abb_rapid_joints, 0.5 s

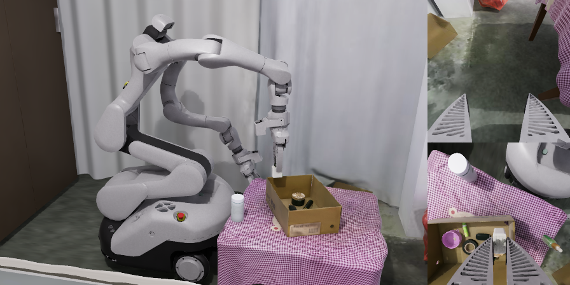R joints 58 -26 -130 -67 -36 64 23, 550 -185 172, 4 1 -100, -33 94 0, 26. L joints 67 1 1 -102 1 55 0, 433 230 -143, 50 1 -86, -2 -100 -2, 119. Base. Camera 683 -1845 878, -22 91 -34, 97 24 0
T_ROB_R: MoveAbsJ [58.3,-26.1,-130.5,-67.5,-36.5,64.2,22.7], vmax, fine, tool0;
T_ROB_R: g_MoveTo 25.8;
T_ROB_L: MoveAbsJ [66.8,0.5,0.8,-102.4,0.8,55.3,0.0], vmax, fine, tool0;
T_ROB_L: g_MoveTo 118.7;
Set_base [0.0,0.0,0.0];

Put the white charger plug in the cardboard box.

T_ROB_R: MoveAbsJ [57.4,-25.2,-131.8,-64.0,-51.6,65.9,7.3], vmax, fine, tool0;
T_ROB_R: g_MoveTo 18.8;
